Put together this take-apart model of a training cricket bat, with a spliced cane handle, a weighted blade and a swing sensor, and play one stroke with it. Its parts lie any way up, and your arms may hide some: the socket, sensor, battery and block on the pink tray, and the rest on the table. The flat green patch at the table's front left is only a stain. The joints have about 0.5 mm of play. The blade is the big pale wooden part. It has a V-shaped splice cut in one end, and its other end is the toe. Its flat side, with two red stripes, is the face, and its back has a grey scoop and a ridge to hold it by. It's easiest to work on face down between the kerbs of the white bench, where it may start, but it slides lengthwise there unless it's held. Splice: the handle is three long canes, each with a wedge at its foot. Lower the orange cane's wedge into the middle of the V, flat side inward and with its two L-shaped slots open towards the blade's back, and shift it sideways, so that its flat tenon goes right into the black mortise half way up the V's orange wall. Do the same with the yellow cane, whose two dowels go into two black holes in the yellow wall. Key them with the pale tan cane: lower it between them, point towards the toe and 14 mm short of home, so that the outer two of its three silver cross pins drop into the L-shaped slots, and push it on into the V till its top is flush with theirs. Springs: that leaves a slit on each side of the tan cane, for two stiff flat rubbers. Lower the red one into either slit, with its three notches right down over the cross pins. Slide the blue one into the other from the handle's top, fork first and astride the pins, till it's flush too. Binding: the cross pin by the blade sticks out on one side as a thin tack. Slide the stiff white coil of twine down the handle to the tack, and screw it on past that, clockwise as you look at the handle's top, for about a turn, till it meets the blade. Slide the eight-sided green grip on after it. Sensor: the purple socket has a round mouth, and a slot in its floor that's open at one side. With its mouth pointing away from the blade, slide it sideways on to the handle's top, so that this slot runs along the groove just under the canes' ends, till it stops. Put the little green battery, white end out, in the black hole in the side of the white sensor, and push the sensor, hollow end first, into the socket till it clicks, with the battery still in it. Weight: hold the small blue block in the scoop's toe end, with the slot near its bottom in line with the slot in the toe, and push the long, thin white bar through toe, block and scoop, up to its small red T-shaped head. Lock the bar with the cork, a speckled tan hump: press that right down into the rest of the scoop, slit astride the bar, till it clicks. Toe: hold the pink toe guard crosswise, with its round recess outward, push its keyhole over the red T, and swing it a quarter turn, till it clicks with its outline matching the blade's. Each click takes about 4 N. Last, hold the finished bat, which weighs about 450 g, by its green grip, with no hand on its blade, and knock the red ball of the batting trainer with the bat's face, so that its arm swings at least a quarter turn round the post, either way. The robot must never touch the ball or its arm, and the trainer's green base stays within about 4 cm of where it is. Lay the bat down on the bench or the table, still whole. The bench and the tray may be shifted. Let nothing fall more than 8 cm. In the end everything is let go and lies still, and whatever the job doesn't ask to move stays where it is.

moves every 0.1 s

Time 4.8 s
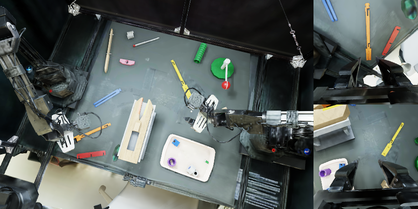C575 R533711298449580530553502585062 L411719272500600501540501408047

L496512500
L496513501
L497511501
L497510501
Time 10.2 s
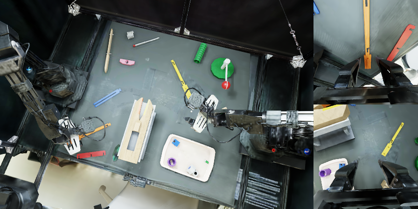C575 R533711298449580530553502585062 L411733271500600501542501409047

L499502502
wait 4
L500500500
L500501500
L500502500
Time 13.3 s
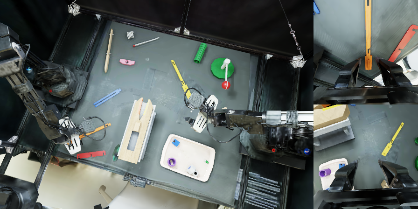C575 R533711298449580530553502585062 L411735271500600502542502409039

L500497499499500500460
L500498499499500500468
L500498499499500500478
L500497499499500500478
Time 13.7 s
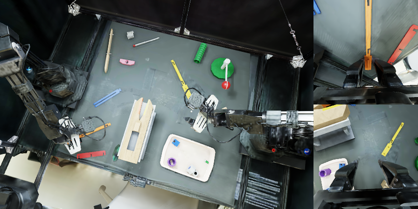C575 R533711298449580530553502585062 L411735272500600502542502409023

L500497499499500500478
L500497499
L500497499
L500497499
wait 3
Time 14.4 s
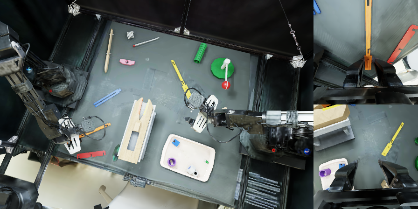C575 R533711298449580530553502585062 L411734271500600502542501409023

hold
hold
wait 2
R506487497502499500500 L501495500
R512473494505498500500 L501490500
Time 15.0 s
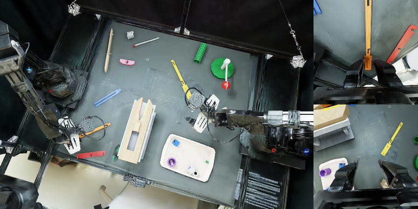C575 R535709298449580531554501584062 L411733272500600502542501409023

R515462491507497501500 L501486499
R511472493505497501500 L501489498
R518467491506496500491 L503478497
R526457489508494499491 L504465496
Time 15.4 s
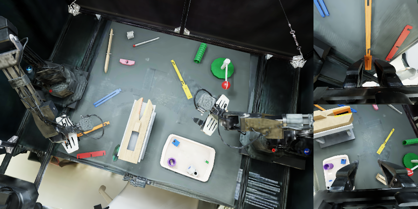C575 R541698295448578535550495586057 L411727272500600502542502409023

R535450485509491497488 L519454496498499495490
R538449484509490496492 L534450497496498490490
R537449486509488495489 L547450498495497487490
R537451487510485493492 L553452498494497485490
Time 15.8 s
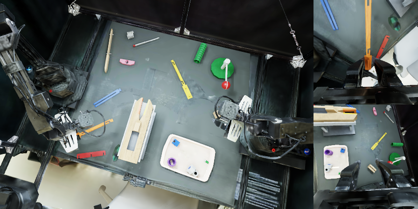C575 R556682290449577537537481591043 L421711272510599498543494410023

R532454491510484491490 L556454498494497484490
R527458493510484490493 L557455497494497484490
R518466496509487491491 L551461497495497486490
R510471497508489493493 L545467498495498487490
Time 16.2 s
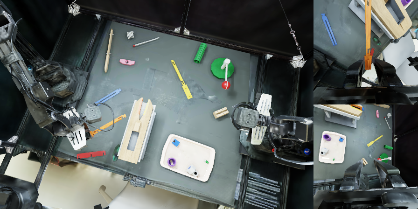C575 R565670287452580537516467593031 L438698271527596492544481412023

R506474498507490494500 L541470498496498488490
R503481499505493496500 L530477498497499491490
R499481499506493496495 L531478497497499491490
R497479499507492495495 L535476497496499490490
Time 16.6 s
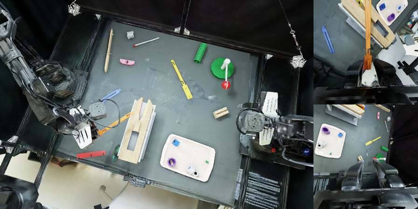C575 R568664287454580538505460591026 L449691271537592490543473414023

R497478499508491493500 L541473498495498488490
R496483499506494495500 L532479498496499491490
R494483499506494495495 L532480497497499491490
R491482499507492494495 L536478498497499490490
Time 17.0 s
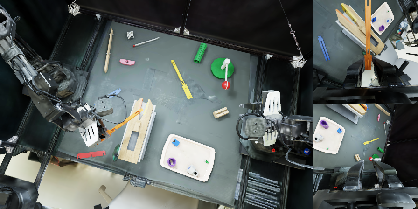C575 R567659287457581540493453588022 L459684271546588486541465416023

R490480498508491493500 L542475498496498488490
R491484498506494495500 L533481498497499491490
R489484497506494496500 L533482498497499491490
R486484498508493494500 L538481498497499489490
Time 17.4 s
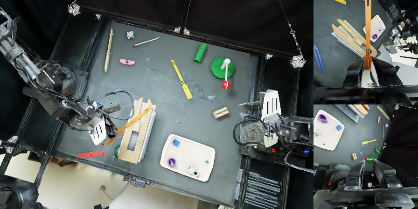C575 R565655287459581543482447583021 L469679270555582484539458418023

R484482497509492493500 L544477499496498487490
R487485498506494496500 L534482499497499490490
R486486497506494495500 L534482499497498490490
R482485496508493494500 L539482498497498489490
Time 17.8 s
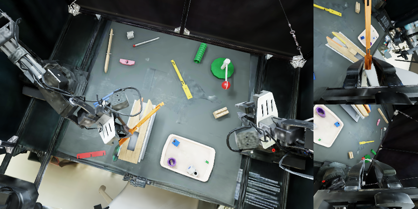C575 R561651286462580546471442576021 L481674270564575482535450421023

R479484495509492493500 L545480498496498488490
R483487496507494496500 L535483499497498490490
R477486495508493494500 L535484500496498490490
R468485493511491491500 L539485499496499488490
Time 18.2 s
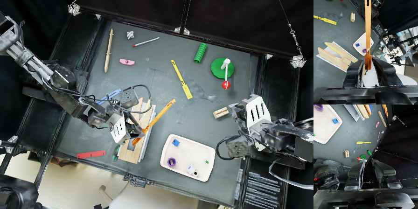C575 R554647284465579551459438567021 L492670270572566480531443424023

R461487490513490489500 L538486500496499489490
R459489489514490489500 L531489500497499491490
R470490492510493493500 L520491499498499494490
R470493492509493494500 L513493499499500496490
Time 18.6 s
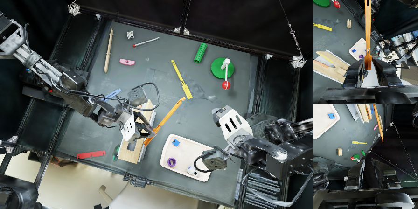C575 R542646281470575559443437552021 L500668270577560479528439426023

R465494491510492493500 L508492499
R468496492509493493500 L507492500
R467498491509494493500 L506493500
R464500491510493493500 L506493499
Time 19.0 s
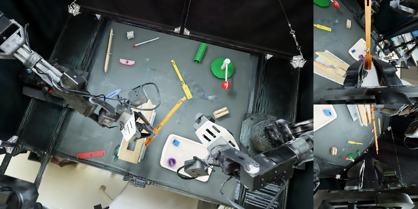C575 R531647279473571565432438540021 L500668270577560479527439426023

R468500491509494494500 L506493499
R475499493506495496500 L506493499
R480498494505496497500 L506493499
R482499495505496497500 L506493499
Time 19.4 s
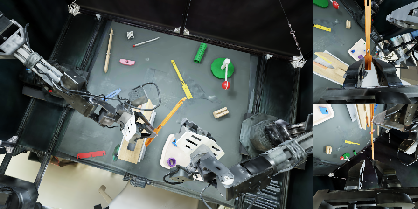C575 R522649276475568569425441531021 L501668270578559479527438426023

R482500495505496498500 L505495500
R482499495505496498500 L503497501
R482499495505496498500
R488497496503497499500
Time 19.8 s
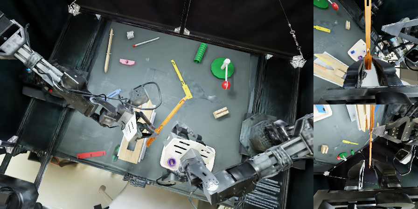C575 R516652275476565572421444525021 L502667270578559479527438426023

R489496497502498500500
R489496498502498500500
R491496499
R494495503
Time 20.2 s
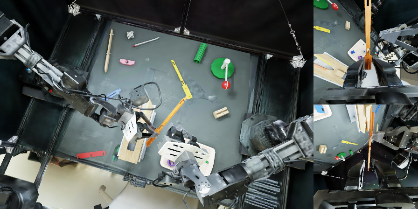C575 R513654274476564573419445522021 L502667270578558479526438426023

R495496505
R496495505
R497496508
R498498510
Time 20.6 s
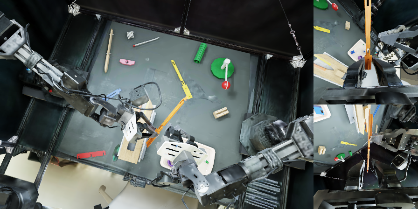C575 R512655275475564572419445522021 L502667270578558479526438426023

R498498510
R500498508
R500496506
R501495505
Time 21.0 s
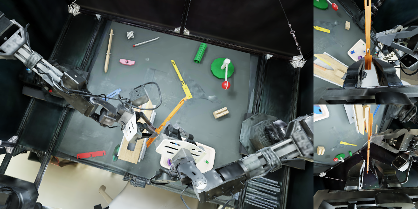C575 R511655276475564572419445521021 L502667270578558479526438426023

R501494505
R501494505
R501494505
R501494505
R501494505
R501494505
R501495503
R501496502
R501496501
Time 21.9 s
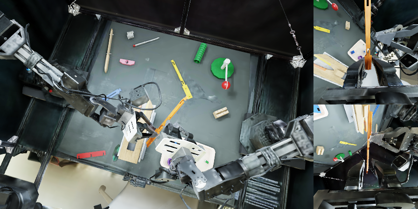C575 R511655277475564573420444522021 L502667270578558479526438426023

R501496501
R501496501
R501496501
R501496501
R501496501
R501496501
R501496501
R501496501
R501496501
R501496500
R500498500
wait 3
R497504501
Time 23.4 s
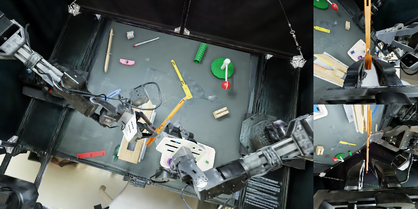C575 R511654277475564573420444522021 L502667270578558479526438426023

R494508502499502501500
R493512505
R493515505
R494514504500502500500
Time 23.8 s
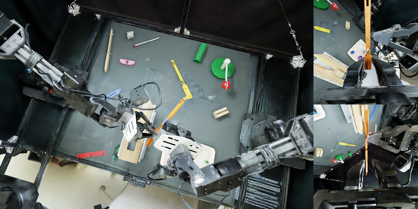C575 R510656279475564573422443523021 L502667270578558479526438426023

R496514504
R497514504
R497513504
R498512504
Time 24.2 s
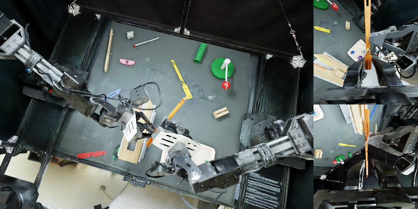C575 R509658280475564573422442524021 L502667270578558479526438426023

R498511503
R498510502
R498510503
R498509502
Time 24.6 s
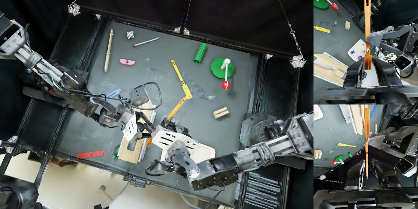C575 R509659281475564573422442524021 L502667270578558479526438426023

R498508501
R499508500
R499508500
R499508500
R499507500
R499507500
R499507500
R499507500
R499507500
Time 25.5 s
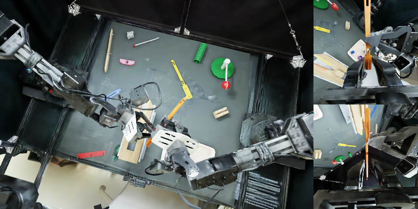C575 R508660282475564573422443524021 L502667270578558479526438426023

R499506500
R500504499
R500502499
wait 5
R500502499
hold
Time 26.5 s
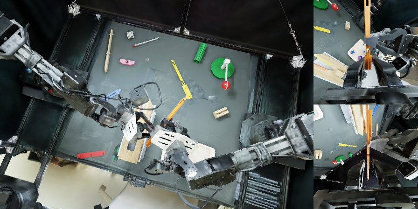C575 R508661282476564573421443524021 L502667270578558479526438426023

R499500500
hold
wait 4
R500499499500499500479
R500498499500500500479
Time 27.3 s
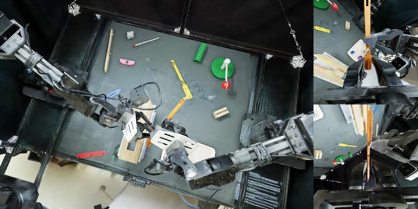C575 R508661282476564573421443524007 L502667270578558479526438426023

R500499500500500500491
hold
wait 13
L500500500500499500514
L500500500500500500506
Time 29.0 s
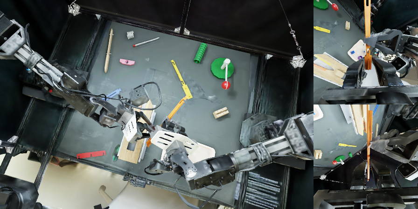C575 R508661282476564573421443524005 L502666270579558479526438426028

hold
hold
hold
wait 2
L500500500500500500508
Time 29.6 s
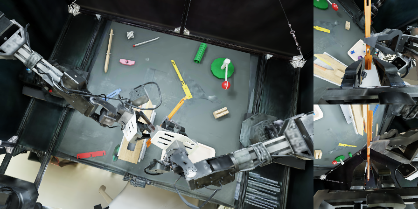C575 R508661282476564573421443524005 L502667270578558479526438426030

L500500500500500500508
L500500501500500500505
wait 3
L498499501
L496498501
L488492503
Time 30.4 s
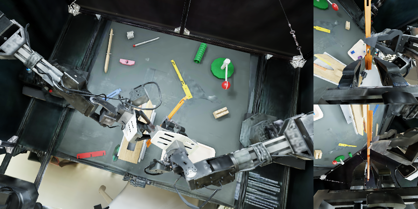C575 R508661282476564573421443524005 L501666270578558479526438426036

L480486505
L475484505
L473485503
L480493500
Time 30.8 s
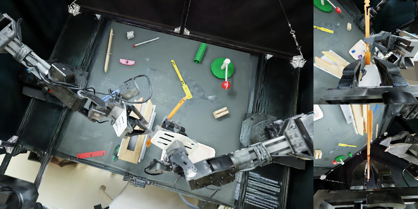C575 R508661282476564573421443524005 L495660273579558479527437427036

L488499500
L494503498
L495504498
L495503497
L495503497
L495503497
L495503497
L495503497
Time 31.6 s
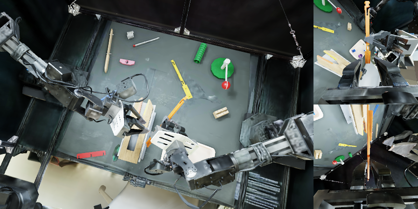C575 R508661282476564573421443524005 L494660273579558479527437427036

L495503497
L497502498
hold
hold
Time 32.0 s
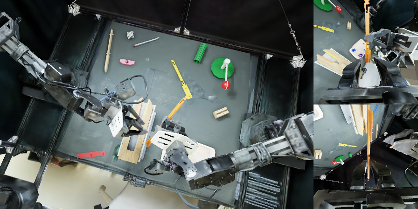C575 R508661282476564573421443524005 L493660272579558479526438426036

hold
R497501508495498498496 L489511496504501502500
R494502516491497496496 L479522493507503504500
R492502523488498495496 L473529489508505505500
R495500519492499498496 L481520492506504503500
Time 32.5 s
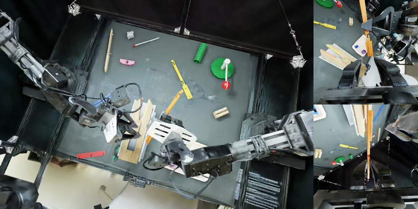C575 R506662286478572566418450526005 L486667270575563480525445421036

R494505517492499497496 L482521494506503503500
R493509516490497496496 L479525495508504504500
R491511521488497495496 L473529493509505505500
R494510517491499497496 L481520495506503504500
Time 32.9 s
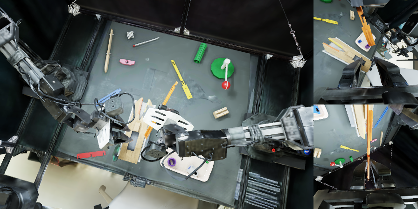C575 R504664293479580557414457529005 L479675267571568482523453415036

R494512516491499497496 L480521497507503503505
R492515516490497496496 L477525500509504503505
R491518520488496494496 L472530499511505504500
R494513517491499496496 L480521499508503503500
